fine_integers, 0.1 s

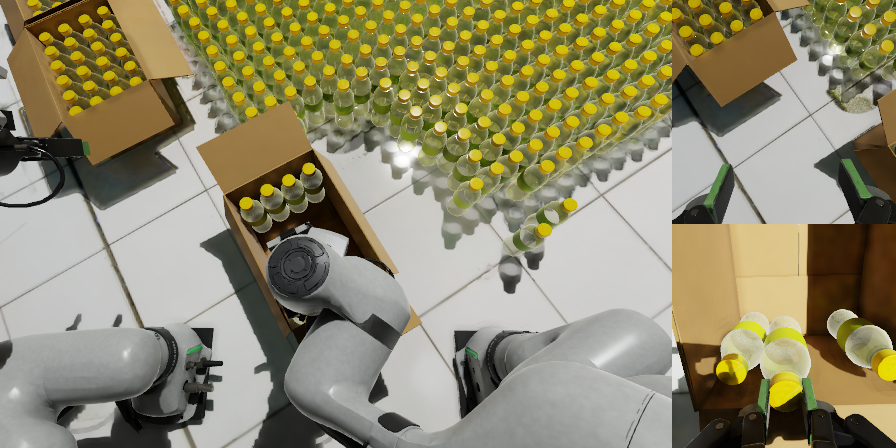R 120 10 210, -2 0 -100, 50 -87 -1, 30. L 349 446 403, 48 1 -88, 1 -100 0, 91. Camera 59 -45 929, 28 4 -96, 1 -100 -4
11976,969,20961,-30312,-8134,238,2992,34874,44555,40267,-30382,-166,-7815,9080

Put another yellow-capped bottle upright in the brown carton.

11955,965,18506,-30323,-8163,-30,4,34874,44554,40268,-30382,-166,-7816,9080
